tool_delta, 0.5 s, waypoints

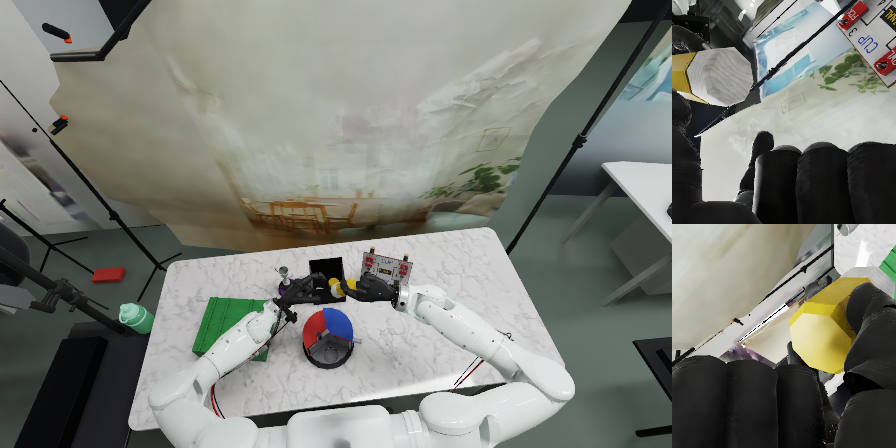R 21 913 477, -64 69 34, 70 71 -13, 42, tips -3 -109 204, -2 -166 202, -9 -122 125, 3 -126 100, 12 -120 79. L -77 980 490, 95 -22 -22, 22 -2 98, 63, tips -41 102 221, -32 175 205, -22 124 120, -8 125 110, 5 126 101. Camera 1296, -2 78 62, 100 3 0

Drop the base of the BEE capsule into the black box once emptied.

R501499499501500500487 L499501511499497500502t501500500i500500500
